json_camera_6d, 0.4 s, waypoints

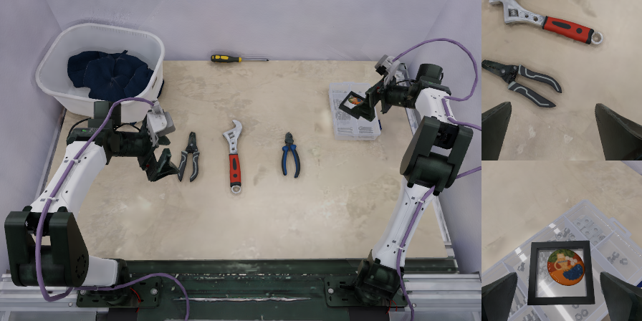R 369 -183 1110, -72 -26 65, 63 -65 43, 87. L -178 -15 929, 78 1 63, 37 81 -46, 87. Camera 962, 1 -49 -87
{"right": {"position": [0.369, -0.183, 1.110], "rotation": [-0.309, -0.711, -0.631, 0.626, -0.652, 0.428], "gripper": 0.087}, "left": {"position": [-0.178, -0.015, 0.929], "rotation": [0.510, -0.593, -0.624, 0.369, 0.806, -0.464], "gripper": 0.087}}

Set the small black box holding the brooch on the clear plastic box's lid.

{"right": {"position": [0.369, -0.221, 1.047], "rotation": [-0.327, -0.693, -0.643, 0.627, -0.668, 0.401], "gripper": 0.088}, "left": {"position": [-0.178, -0.015, 0.929], "rotation": [0.510, -0.593, -0.624, 0.369, 0.806, -0.464], "gripper": 0.088}}
